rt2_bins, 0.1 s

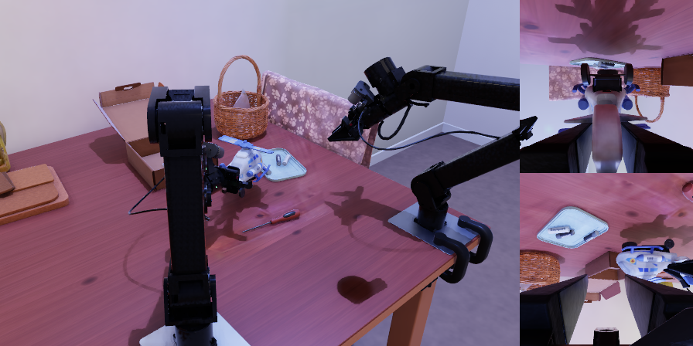R 237 -209 161, 62 43 -66, -54 84 4, 38. L 322 33 99, 48 -84 -25, 86 50 -2, 24. Camera -486 516 633, 71 -50 -50, -57 -82 0

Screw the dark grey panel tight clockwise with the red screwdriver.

0 122 121 131 124 130 121 139 128 128 127 128 128 128 255
